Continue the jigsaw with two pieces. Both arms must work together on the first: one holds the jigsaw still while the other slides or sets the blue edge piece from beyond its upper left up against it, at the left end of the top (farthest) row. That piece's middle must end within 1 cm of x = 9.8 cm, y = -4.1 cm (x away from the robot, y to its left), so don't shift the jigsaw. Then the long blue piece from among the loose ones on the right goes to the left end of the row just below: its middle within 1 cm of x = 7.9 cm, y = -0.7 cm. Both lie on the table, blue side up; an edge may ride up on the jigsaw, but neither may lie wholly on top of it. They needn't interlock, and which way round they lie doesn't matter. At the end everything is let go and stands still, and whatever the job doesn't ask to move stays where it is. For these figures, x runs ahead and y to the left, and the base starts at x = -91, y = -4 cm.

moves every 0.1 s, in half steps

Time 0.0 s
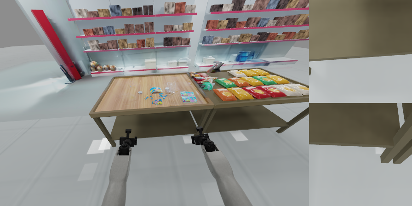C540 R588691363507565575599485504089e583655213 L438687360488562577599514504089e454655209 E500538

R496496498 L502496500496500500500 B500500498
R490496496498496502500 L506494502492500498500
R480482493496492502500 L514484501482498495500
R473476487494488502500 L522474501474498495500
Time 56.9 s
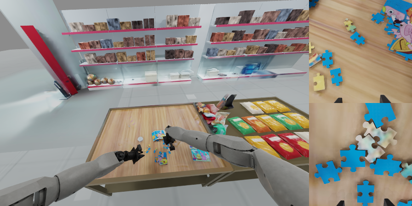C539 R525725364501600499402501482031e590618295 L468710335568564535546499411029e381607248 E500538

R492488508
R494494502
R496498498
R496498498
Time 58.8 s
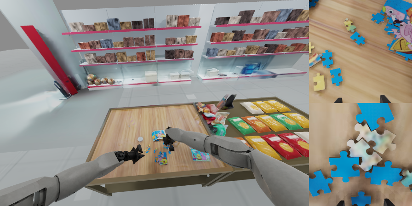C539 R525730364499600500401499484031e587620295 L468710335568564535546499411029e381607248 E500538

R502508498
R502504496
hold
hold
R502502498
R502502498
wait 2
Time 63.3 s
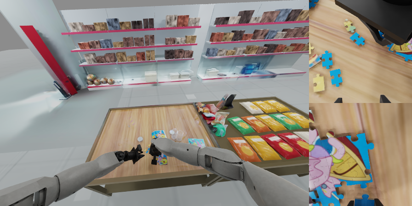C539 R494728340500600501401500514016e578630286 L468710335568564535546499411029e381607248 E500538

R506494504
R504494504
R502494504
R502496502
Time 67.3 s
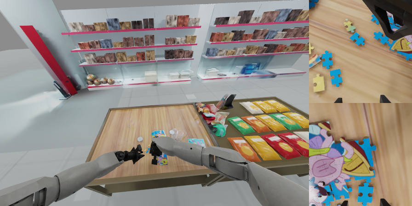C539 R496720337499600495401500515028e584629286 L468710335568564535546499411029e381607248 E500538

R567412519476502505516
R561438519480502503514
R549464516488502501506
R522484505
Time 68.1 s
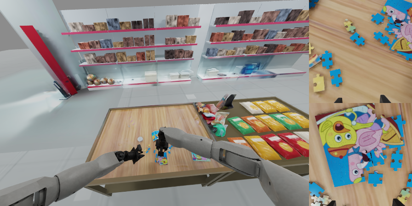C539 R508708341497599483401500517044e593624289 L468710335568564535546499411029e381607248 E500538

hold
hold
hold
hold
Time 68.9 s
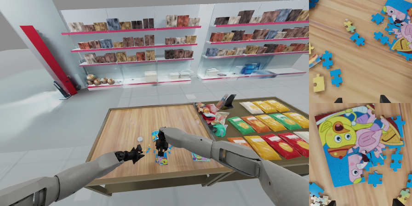C539 R507708341497598483401500517044e593624289 L468710335568564535546499411029e381607248 E500538

hold
hold
hold
hold
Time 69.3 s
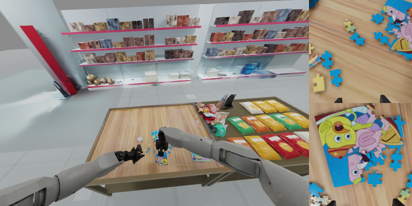C539 R507708341497598483401500517044e593624289 L468710335568564535546499411029e381607248 E500538

done
